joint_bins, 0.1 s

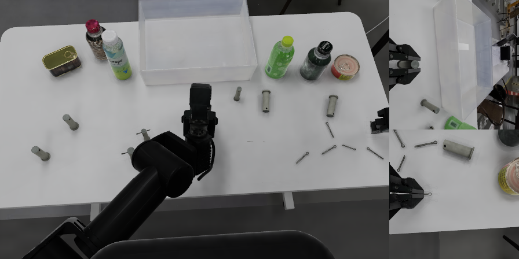R joints -47 -47 43 -53 -47 70 13, 478 -494 36, 17 0 -99, 3 -100 0, 2. L joints -19 5 -43 -83 38 28 44, 532 -5 63, 81 -5 -58, -5 -100 0, 14. Camera 143 11 846, 38 0 -93, 1 -100 0

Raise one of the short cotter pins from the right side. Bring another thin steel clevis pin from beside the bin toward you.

134 121 129 111 128 125 133 0 121 143 119 120 137 135 115 0
